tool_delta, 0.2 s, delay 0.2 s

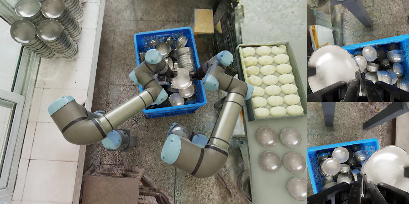R 222 1061 398, -34 94 1, -94 -34 5, 4. L 85 1061 403, 35 94 -2, -94 35 4, 4. Camera 1343, -2 97 23, 100 2 0

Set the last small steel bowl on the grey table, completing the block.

R500500500500500500496 L500501492500500500532
